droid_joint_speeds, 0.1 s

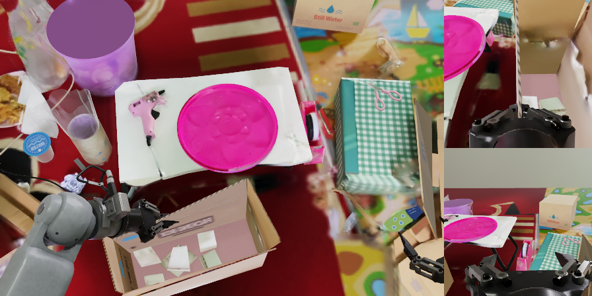R joints -102 76 77 110 23 -7 -51, 322 -439 371, 92 23 -31, 24 -97 -1, 96. L joints 51 -57 -8 -98 13 29 66, 423 71 251, 17 -62 -77, -97 -23 -3, 4. Camera 101 -5 1246, 45 -5 -89, -10 -99 0

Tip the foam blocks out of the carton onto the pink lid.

[0.00, 0.00, 0.00, 0.00, 0.00, 0.00, 0.00, 0.00, 0.12, 0.23, -0.25, -0.73, -0.04, 0.42, 0.06, 1.00]
